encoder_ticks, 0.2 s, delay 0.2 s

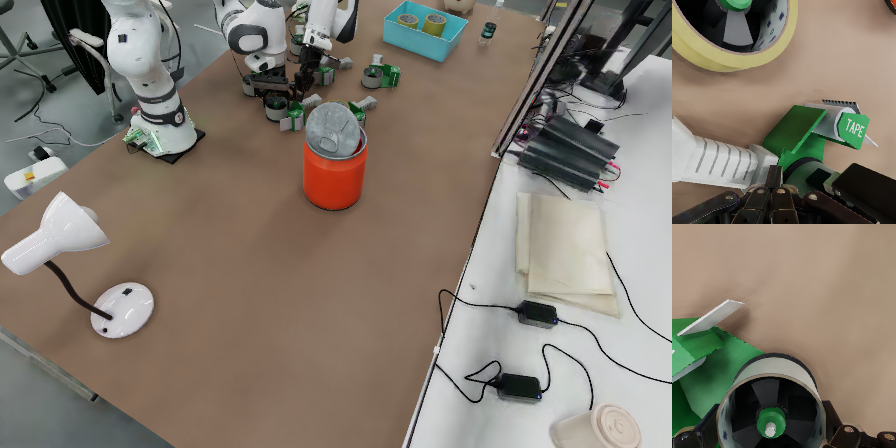R joints 37 1 16 -163 2 164 117, 214 -233 43, 0 0 -100, -91 -40 0, 80. L joints -41 45 -26 -110 14 181 -68, 268 -165 55, 1 -56 -83, 1 -83 56, 0. Camera 850 -1141 863, -22 54 -81, 89 45 6
2468,2063,2235,197,2076,3919,3385,80,1587,2559,1750,793,2204,4104,1272,0

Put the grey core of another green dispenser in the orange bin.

2480,1953,2240,192,2140,3820,3343,58,1586,2559,1751,791,2205,4100,1273,0
